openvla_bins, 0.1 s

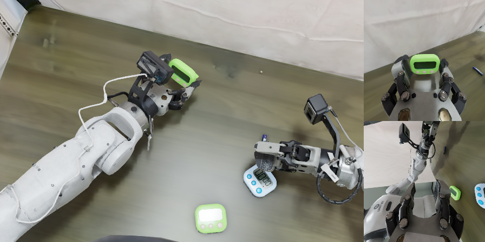R 152 58 890, -96 -19 20, 14 31 94, 48. L 1 -108 1000, 63 -64 44, 76 62 -19, 72. Camera 1044, 0 -28 -96

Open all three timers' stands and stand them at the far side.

127 128 128 128 128 127 101 125 119 140 127 121 107 67
